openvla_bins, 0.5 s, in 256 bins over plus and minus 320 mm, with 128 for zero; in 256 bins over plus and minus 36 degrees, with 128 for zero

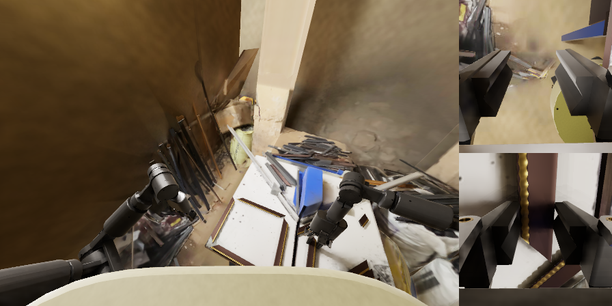R 378 404 671, -1 80 60, -87 -30 40, 27. L -197 295 698, 6 70 71, 91 26 -33, 37. Base. Camera 840, 1 -80 -60

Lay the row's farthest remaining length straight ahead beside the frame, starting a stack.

128 131 131 130 128 128 125 128 128 128 128 128 128 127 128 128 128
